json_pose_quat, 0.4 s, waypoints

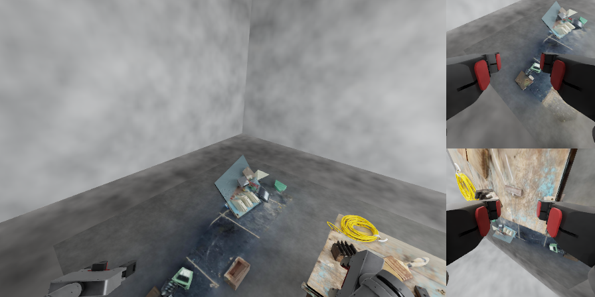R 612 -488 55, 53 -27 -80, -59 57 -58, 106. L 702 437 -8, 74 4 -67, 2 -100 -3, 106. Base. Camera 121 1 824, 92 -2 -40, 0 -100 3
{"right": {"position": [0.612, -0.488, 0.055], "rotation": [0.197, -0.395, 0.863, -0.245], "gripper": 0.106}, "left": {"position": [0.702, 0.437, -0.008], "rotation": [0.019, -0.915, -0.004, -0.403], "gripper": 0.106}, "base": [0.000, 0.000, 0.000]}

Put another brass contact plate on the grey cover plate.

{"right": {"position": [0.607, -0.484, 0.055], "rotation": [0.197, -0.396, 0.863, -0.244]}, "left": {"rotation": [0.019, -0.915, -0.004, -0.404]}}
